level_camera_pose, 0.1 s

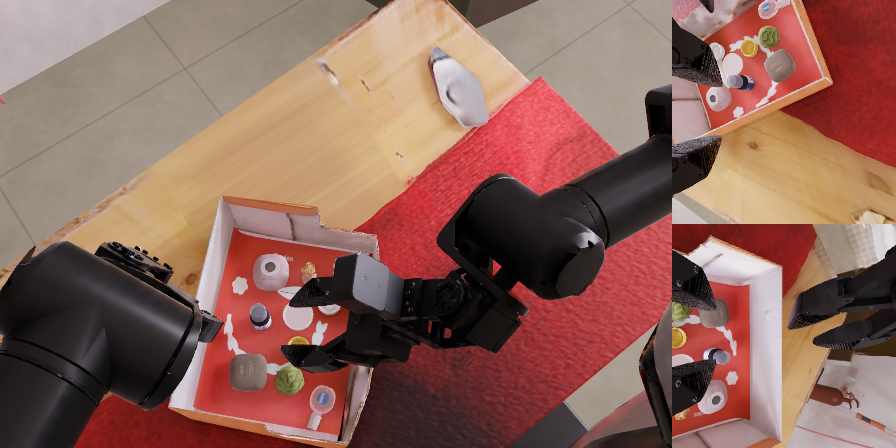R -53 820 212, -74 66 13, 16 -1 99, 49. L -175 795 227, 7 97 24, -84 -7 53, 49. Camera 970, 0 92 39, 100 0 0
R487705303426566513516499599049 L456699307507597524416493553049

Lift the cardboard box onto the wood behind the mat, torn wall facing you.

R489705307426566512516500599050 L457698301505596526411493544050
